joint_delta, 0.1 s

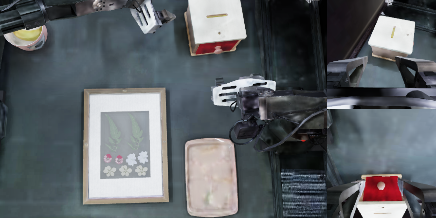R joints 0 -28 51 -27 65 -84, 93 -265 122, 42 5 -91, -10 99 1, 55. L joints 28 24 -8 -9 24 12, 278 -94 180, 29 -71 -64, -93 -38 0, 55. Camera -79 -55 810, 14 -4 -99, -1 -100 4

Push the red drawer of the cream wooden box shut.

done
